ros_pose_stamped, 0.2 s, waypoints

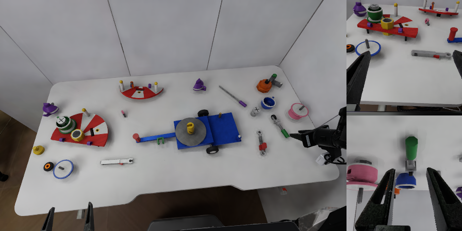R 319 -444 59, 52 14 -84, -26 97 1, 34. L 117 335 140, 100 3 -7, 3 -100 5, 95. Camera 73 61 688, 51 -5 -86, -9 -100 0
right_pose: {position: {x: 0.3192, y: -0.4439, z: 0.0588}, orientation: {x: -0.125, y: 0.952, z: 0.039, w: 0.278}}
right_gripper: {position: 0.0339}
left_pose: {position: {x: 0.1169, y: 0.3348, z: 0.1401}, orientation: {x: 0.729, y: 0.030, z: 0.683, w: 0.008}}
left_gripper: {position: 0.0950}

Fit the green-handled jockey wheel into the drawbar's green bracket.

right_pose: {position: {x: 0.3242, y: -0.4409, z: 0.0468}, orientation: {x: -0.125, y: 0.952, z: 0.041, w: 0.277}}
right_gripper: {position: 0.0332}
